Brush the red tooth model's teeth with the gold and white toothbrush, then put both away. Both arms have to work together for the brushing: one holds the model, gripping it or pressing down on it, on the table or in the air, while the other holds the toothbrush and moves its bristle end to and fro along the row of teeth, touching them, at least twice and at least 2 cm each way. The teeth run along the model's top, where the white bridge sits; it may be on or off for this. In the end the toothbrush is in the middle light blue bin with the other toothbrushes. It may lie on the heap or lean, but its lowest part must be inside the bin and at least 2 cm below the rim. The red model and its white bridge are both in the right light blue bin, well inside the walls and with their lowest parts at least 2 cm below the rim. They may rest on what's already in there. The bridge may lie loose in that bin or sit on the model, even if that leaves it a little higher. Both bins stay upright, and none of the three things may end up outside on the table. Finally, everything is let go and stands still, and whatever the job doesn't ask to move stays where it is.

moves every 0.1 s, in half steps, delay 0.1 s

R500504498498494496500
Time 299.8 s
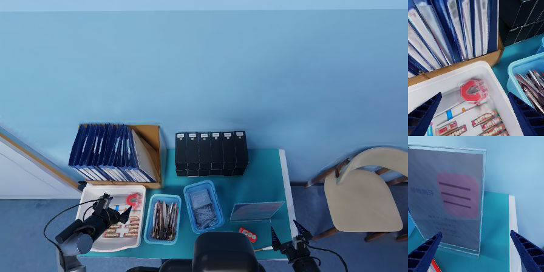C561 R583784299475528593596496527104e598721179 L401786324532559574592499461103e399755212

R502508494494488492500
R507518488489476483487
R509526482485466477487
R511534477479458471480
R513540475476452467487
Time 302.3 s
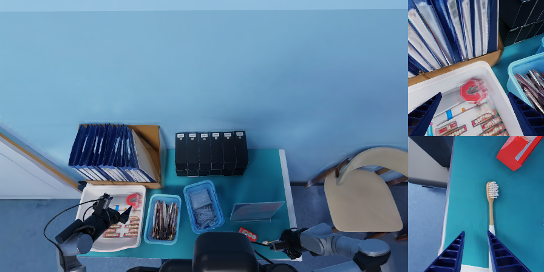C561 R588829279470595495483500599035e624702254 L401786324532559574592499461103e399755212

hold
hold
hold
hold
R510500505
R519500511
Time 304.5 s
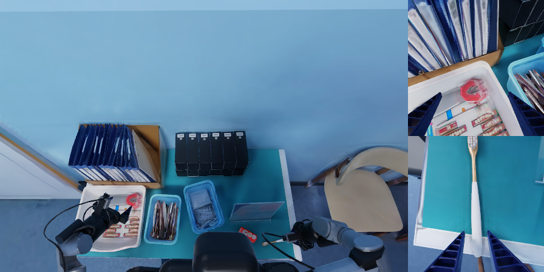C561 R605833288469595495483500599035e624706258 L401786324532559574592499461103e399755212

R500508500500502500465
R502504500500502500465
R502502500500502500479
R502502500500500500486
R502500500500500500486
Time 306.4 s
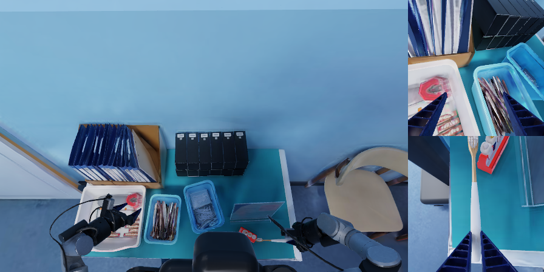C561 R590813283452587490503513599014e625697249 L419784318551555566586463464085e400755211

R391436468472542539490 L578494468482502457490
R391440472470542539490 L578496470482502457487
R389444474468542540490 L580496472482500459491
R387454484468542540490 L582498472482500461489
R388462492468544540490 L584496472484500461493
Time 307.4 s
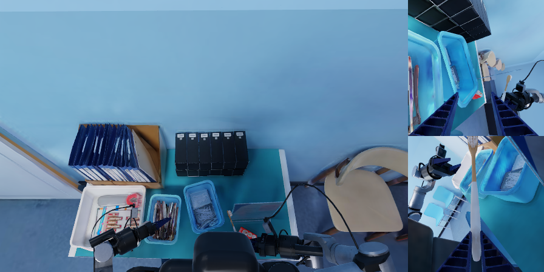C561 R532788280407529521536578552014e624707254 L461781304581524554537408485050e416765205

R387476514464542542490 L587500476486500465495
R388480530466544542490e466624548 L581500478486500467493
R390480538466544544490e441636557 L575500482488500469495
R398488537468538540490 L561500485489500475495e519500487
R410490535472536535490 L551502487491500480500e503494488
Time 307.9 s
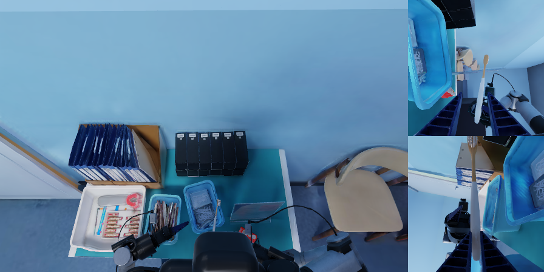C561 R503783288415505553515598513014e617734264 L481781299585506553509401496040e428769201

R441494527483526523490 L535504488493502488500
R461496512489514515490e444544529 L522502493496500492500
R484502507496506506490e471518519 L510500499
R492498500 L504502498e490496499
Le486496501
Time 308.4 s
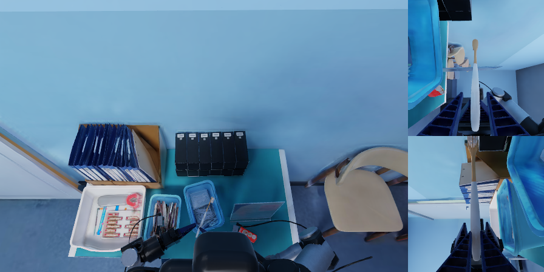C561 R492782294425500566500600500014e603751271 L488781298585500553500400499038e429768199

hold
hold
hold
L506500504
L512500507
L525498515500502500494
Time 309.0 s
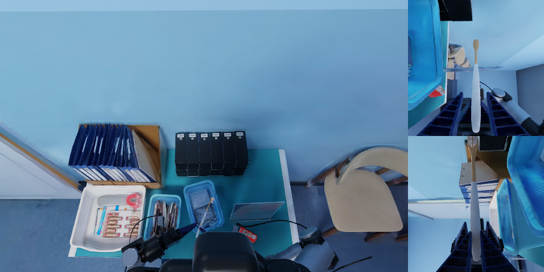C561 R492782294425500566500600500014e603751271 L488782298585500553501400500038e428768200

L535494522500502500494e485508521
L539492524500500498494e485508523
L539496520
L531496514
L521494511
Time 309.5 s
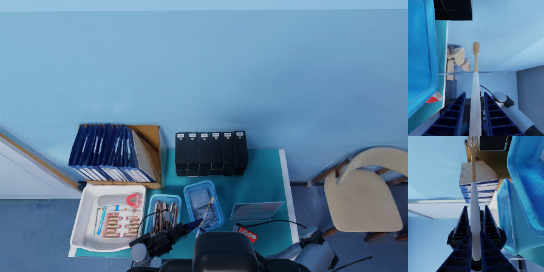C561 R492782294425500566500600500014e603751271 L496781303585501553500400500030e426770204

L510496506500500500471e490502509
L504496502502500500471e488498505
L502498498502502500484
L502498500500502500489
L502498500500502500489
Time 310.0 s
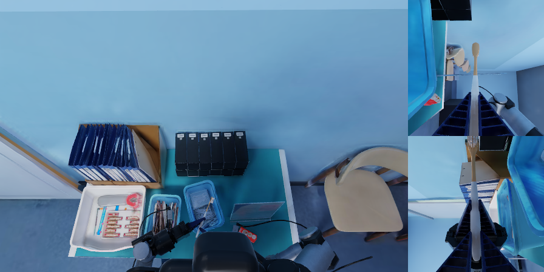C561 R492782293425500566500600501014e603751271 L498781304585500553501400500012e425770205

L502498500500500500489
hold
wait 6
R500500500500500500504
hold
R500500500500500500490
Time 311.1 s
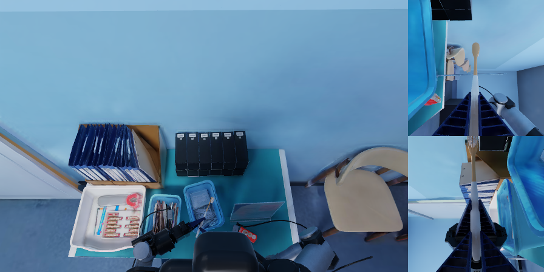C561 R492782294425500566500600501014e603751271 L498781304585501553501400500012e425770206

hold
hold
R504500496500500500514
R506500492500500500511
R523502481500498498524e501484516
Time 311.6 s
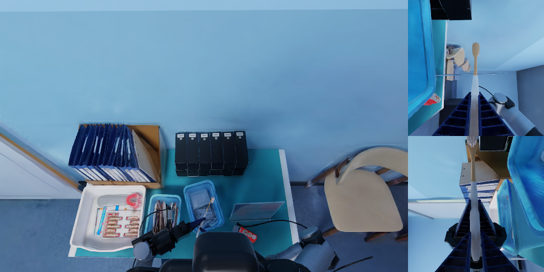C561 R492782293425500566500600501020e603750271 L499781304585500553500400500012e425770206

R537500472502498496516e507474520 L496504502
R552504467509490484516 L496502500502502502490
R562508467511484475508 L496502500
R569512479518476463508 L490500499511510511490e469498520
R567516485524470453500e539378516 L486498497519516517490e456496534
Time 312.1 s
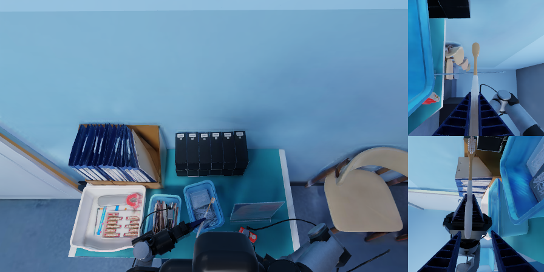C561 R505784286420507559515599508047e610738272 L499780303586500550501400498012e423770207

R568516493529468449505e532372506 L480492497531526526490
R567516491527466449500 L478490493538532532490
R568518495527468449500 L474488497542534534490
R568518495529468449500 L474488495542536534490
R570520502529468449505 L472488497542536534490
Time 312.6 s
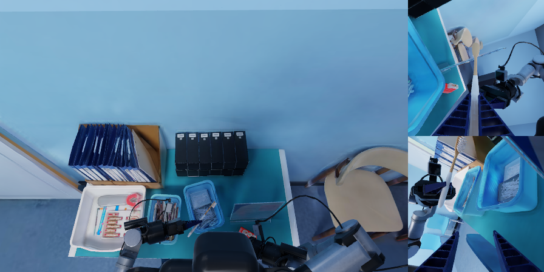C561 R523790283415535539550577540053e619707268 L494778300596511527520408465012e410768221

R572522508529468447505 L472488497544538536490
R573524514529468449500 L476488495544538536490
R573524520529468449500 L480488495544536534490
R575530522529470449500 L484490495544538534490
R569530524529470451500 L488490495544538534490
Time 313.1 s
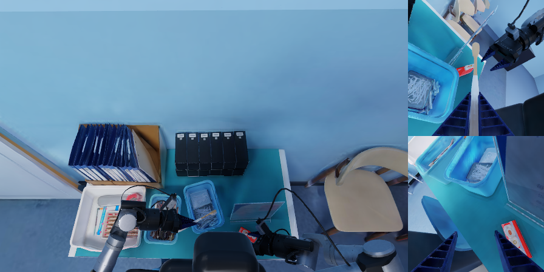C561 R543798285430566528561535571057e623693253 L489776298593536502526438426012e399761240

R555542519522472459500 L490490494544538534490
R537550518518478467500 L492490492542538534490
R523562515513484475500 L492490492542538534490
R513568517513488479500 L492492494544540534490
R501556514509492486500e498548540 L492492494539536530490
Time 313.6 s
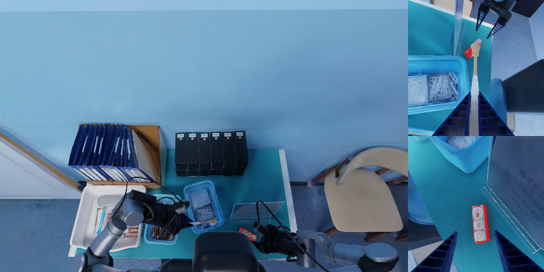C561 R554810290447580527552505586057e624696252 L486774295576565492509477403012e395751257

R494536508504496494500 L494492496535530526490
R496516504 L496496498525520517490
R498504500 L498496498515514511490
L496498500508506506490
hold
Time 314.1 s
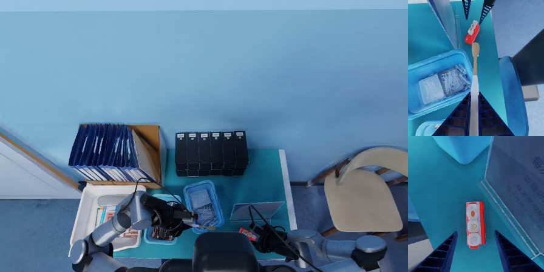C561 R554816291450582528550500587057e624702257 L485773294562578494491499400012e395745267

hold
L498500504
L500500504
hold
hold
hold
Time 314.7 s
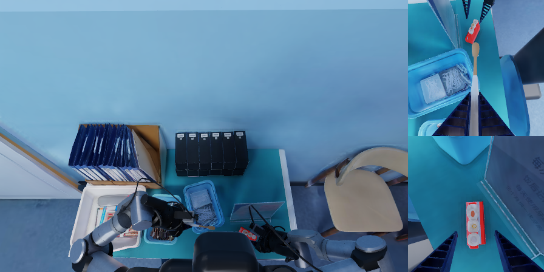C561 R554816291450582528549500587057e624703257 L485772294562579495491501400012e395744267

R500510500
R498520500
R500534500
R498542500500498500500
R500542500
R500538500
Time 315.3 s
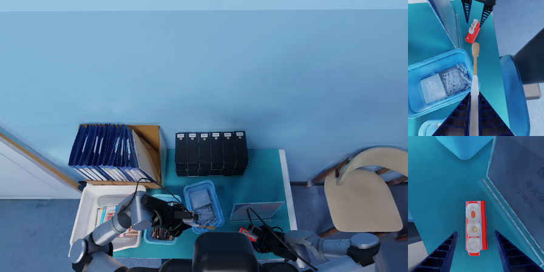C561 R553823291450582528548499588057e623708259 L485772294562579495491501400012e395744267

R500536500
R502534500
R502526502
R502520502
R500510500498500500460
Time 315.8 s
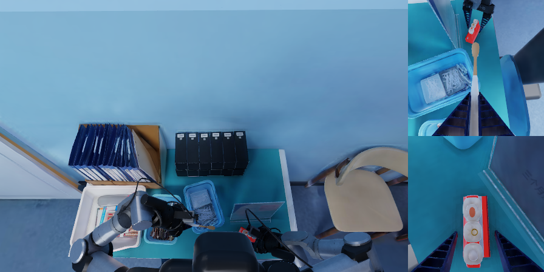C561 R553830291450582528548499588057e623715261 L485772294562579495491501400012e395744267

R502504498498500500460e495498510
R500502500500500500460
R500502500500500500463
R500502500500500500463
R500500500500500500463
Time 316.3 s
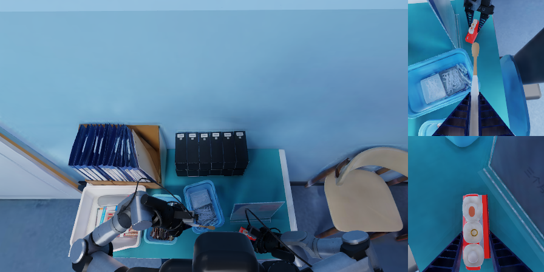C561 R553831291450582528548500588038e622715262 L485772294562579495491501400012e395744267

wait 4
R500496500
R500490500 L500502500
R500476498 L502502500
R500464498 L502504500
R498446498500496500490 L504504500
R496432498500490500490 L504502500
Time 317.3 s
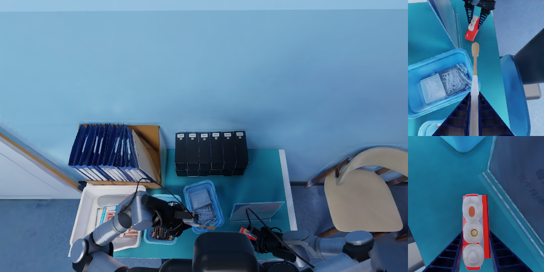C561 R554826291450582527548500588038e622710262 L485773294561579495491501400012e395744268

R492422500500484502490 L504502500
R490418501500480502490 L504502500
R478424505502478502490 L504504498
R468430504502476500490 L504502500
R448448503502478500490 L504502498e498494502
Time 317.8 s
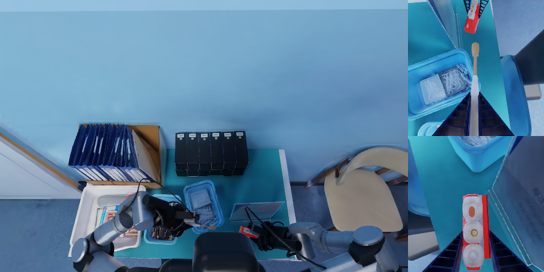C561 R550807291446582519533500594038e618691264 L486774294561579495491501400012e396745268

R434464505500480500490 L504502498
R416478502500482500490 L502504500
R408486503502484500490 L504504500
R406490497498486502490 L504502500
R408490499498486502490 L504502500
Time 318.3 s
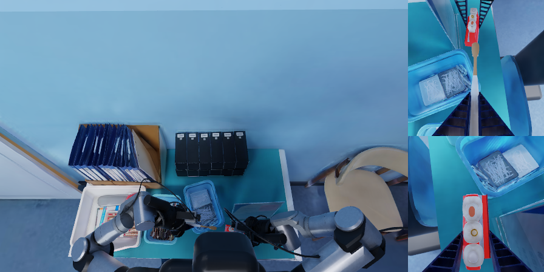C561 R532801292444582511518499598038e607685277 L487775294561579495491500400012e396745268

R426490504500488502490 L504502500
R440492505502490502490 L504502498
R462496504502494500490 L504502500
R474498503e473496519
R488500503
